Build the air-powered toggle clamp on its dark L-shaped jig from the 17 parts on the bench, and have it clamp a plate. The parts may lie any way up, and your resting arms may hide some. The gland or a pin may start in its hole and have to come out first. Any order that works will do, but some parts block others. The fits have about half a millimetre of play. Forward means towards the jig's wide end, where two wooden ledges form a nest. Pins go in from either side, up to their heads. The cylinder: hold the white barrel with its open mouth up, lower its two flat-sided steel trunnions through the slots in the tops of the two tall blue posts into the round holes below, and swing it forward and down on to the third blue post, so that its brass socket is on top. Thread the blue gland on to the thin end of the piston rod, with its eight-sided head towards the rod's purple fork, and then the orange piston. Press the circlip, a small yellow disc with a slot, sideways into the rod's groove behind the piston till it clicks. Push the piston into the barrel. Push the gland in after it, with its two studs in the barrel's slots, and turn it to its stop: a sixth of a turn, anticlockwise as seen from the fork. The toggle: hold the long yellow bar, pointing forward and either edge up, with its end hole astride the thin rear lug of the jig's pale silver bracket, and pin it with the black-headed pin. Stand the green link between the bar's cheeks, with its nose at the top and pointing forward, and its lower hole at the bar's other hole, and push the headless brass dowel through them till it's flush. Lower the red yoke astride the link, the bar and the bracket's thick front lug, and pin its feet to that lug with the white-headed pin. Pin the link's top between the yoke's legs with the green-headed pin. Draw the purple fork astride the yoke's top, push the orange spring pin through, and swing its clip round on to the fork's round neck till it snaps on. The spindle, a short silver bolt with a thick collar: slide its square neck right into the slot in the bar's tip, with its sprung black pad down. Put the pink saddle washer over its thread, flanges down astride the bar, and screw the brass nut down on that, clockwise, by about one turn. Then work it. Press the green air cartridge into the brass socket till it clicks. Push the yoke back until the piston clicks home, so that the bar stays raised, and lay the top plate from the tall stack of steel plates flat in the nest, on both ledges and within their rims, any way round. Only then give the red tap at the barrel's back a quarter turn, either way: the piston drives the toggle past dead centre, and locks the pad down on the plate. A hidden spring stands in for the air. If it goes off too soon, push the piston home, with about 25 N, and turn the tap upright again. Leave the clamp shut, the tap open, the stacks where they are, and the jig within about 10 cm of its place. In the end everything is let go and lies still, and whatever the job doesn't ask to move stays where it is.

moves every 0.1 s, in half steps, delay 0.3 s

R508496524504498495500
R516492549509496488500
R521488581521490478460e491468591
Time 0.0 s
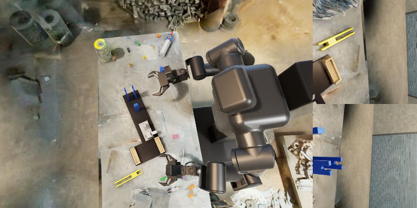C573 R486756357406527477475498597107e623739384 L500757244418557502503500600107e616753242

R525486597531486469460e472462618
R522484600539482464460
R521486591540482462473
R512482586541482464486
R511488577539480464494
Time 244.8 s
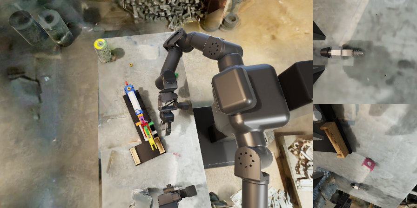C573 R514775293494568427541435436049e540728412 L522788214510599503528500404040e579702184

R534528461515468546500
R547530456513468545500
R570528450510468542500
R586528447509468538500
R591522453507474526500
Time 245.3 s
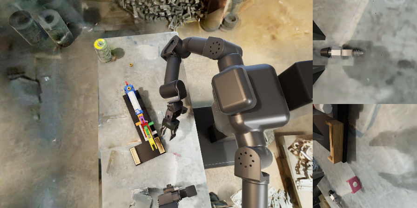C573 R517782287481573435576469443049e536731404 L522788214510599503528500404040e579702184

R583516463504480517500e517532460
R545520472502490507500e515524471
R514524473
R497516486
R502504494
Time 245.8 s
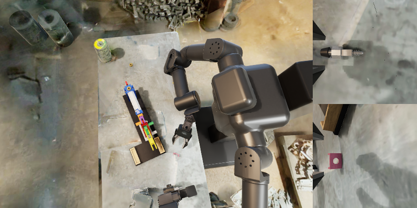C573 R535789276474571435593500463049e537739392 L522788214510599503528500404040e579702184

R503498497
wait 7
R494520483 L504526501
R487538467497498501500 L507552503
R484546462 L512564507
R485544466 L511562504
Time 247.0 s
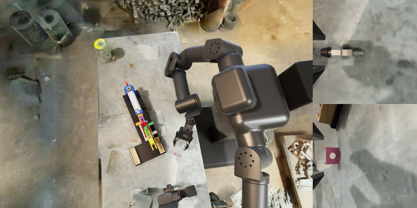C573 R536792273475571435593500463049e537740389 L522788214510599503528500404040e579702184

R487532472 L509548504
R491526479 L507536503
R495514490 L505520504
R499506497 L503508503
R497502501500500500460 L501502503502500501460
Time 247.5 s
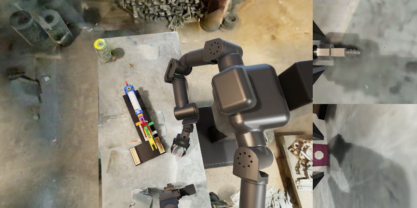C573 R533801264475571434593500464049e537743381 L523802214510600502528500404040e577707186

R498500499500500500460 L501502503502500501460
R498500499500500500463 L502502501500500500473
R497500501500500500466 L501502503500500500475
R497500501500500500466 L501502503500500500475
R497500501500500500466 L501502503500500500475
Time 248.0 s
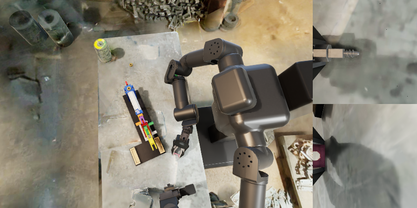C573 R532803263475571434593499464035e537743380 L523803214509600503528500404025e577708186

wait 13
R500480500
R500458500
R498438506
R496432516
R492422538
R490412554
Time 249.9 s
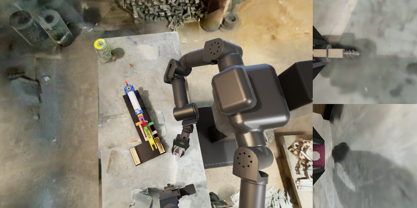C573 R532797264475571434593499464035e536742381 L523803214509600503528500404026e577708186

R487422563
R486436565
R489458564
R489470558
R496482544
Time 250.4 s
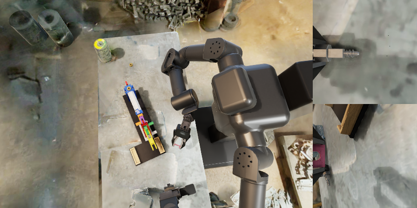C573 R531779276476571434593499464035e533736391 L523803214509600503528500404026e577708186

R497486531
R499492515
R499496504
hold
hold
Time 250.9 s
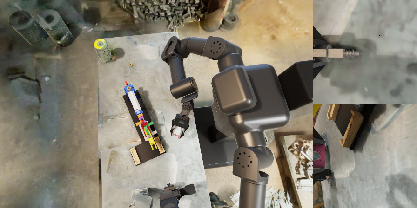C573 R529773288475571434593500464035e534730403 L523803214509600503528500404026e577708186

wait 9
R492488499500504494490 L502478501
R484474496501510487490 L502454501
R468460494500518477490 L492430510504494500490
R464454495500524466490 L484420524510488497490
R455454496500532461490 L479408533522476493490
R459458495501534458490 L479400539532466489490
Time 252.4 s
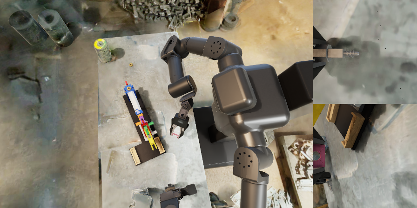C573 R528769288478573435591491460035e532729403 L524797215511599504529501404026e578705185

R463464497502532456490 L479414528533460487490
R465468497500532455490 L480432525534460485490
R467472498501534453490 L486448520536460484490
R468476499502534454490 L487460518536458484490
R471480498502534456490 L489474517534458483490
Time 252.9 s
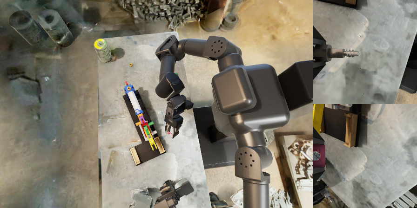C573 R520758287492580440566459437035e527726399 L520775225516593533555519419026e581700183

R473482498500534455490 L490482520534460483490
R477484498501532453490 L491490522537460482490
R477488498503532452490 L491498522537460482490
R477490498501534451490e512520490 L493508525535460481490
R477492498501534453490e516522491 L490512526535458481490
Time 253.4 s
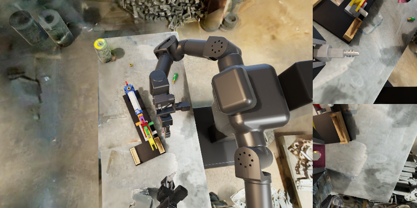C573 R514752287510580441521440423035e527726398 L516765232509573568584531455026e584698182

R480494497501532453490 L488520532537460482490
R479496494501532453490 L488526536537460482490
R479500494501534451490 L484534547537460482490
R479502494501534451490 L481540555537462482490
R479506492501532453490 L476544570534466483490
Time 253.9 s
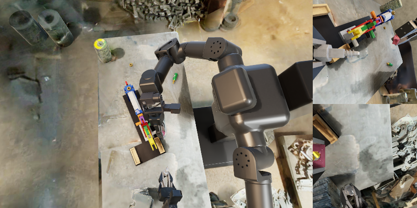C573 R508749287525573437471443423035e529730396 L512767240488546588597525501026e586702183

R478508491501532453490 L472544579532468484490
R476516489501532451490 L472532575521478489490e499562530
R475522486501534453490 L476524568513488494490e498552527
R475532480502532456490 L476508547506494500490
R476540478501528458490 L483508534
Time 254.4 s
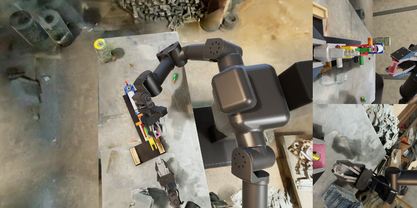C573 R503749285534562429432464436035e532734394 L505775255464522590593507536026e585713187

R479550475499522468490 L488502515
R483558477500516478490 L494498504
R496550481500508489490 L496498499
R505540487 L496498499
R505524493 L496498499
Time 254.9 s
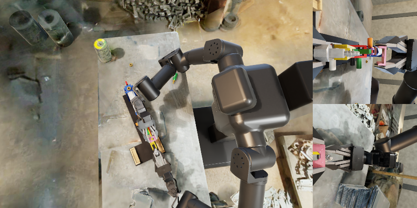C573 R497757280535549420410495457035e535739388 L501780266460519590592502540026e584722192

R503512497
R501504498
R501504498
R503504499
R503504497
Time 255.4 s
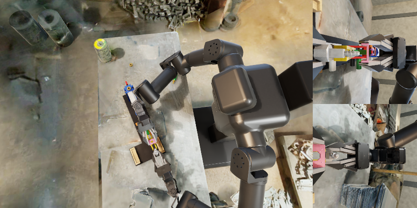C573 R496765278535547419408499460035e537741385 L501779266460519590592502540026e584722192

R503504497
R503502499
R503502499
R503502499
R501504498
R501504498
R503504499
R503502499
hold
L500502504502498501490
L500506506
L499510513
L495510518
L498506512
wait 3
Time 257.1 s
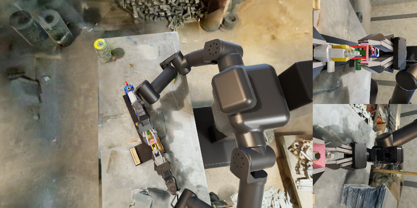C573 R496765278535547419408499460035e537741385 L500780269459518590591502541026e583724193

L494506511
L488510525
L486510531
L487510529
L494506517
L498500506
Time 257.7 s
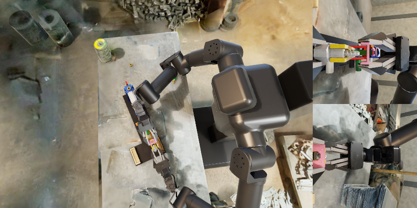C573 R497765278535547419408499460035e537741385 L498782272459518589591502541026e582725194

hold
hold
L499496504501500498490
L500494506499500497490
L500494506
L500494506
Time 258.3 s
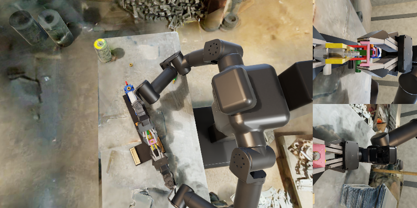C573 R497765278535547419408499460035e537741385 L497783275459518589591502541026e580727196

L500496506
L500496506
L500496506
L502496507
L502496507
L500498506
L500498506
L500498506
L500498506
L500498506
L502498507
R499506497 L502498507
R498514495 L502498507
R500516496 L500498506
R501516498 L500498506
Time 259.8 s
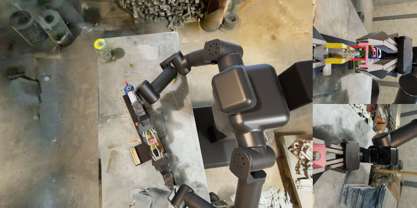C573 R497765278535547419408499460035e537741385 L496782275459520589591501542026e581726195

R501516496 L502498507
R501518496 L502498507
R502522494 L502496507
R502526494 L502496507
R504520495 L502496507
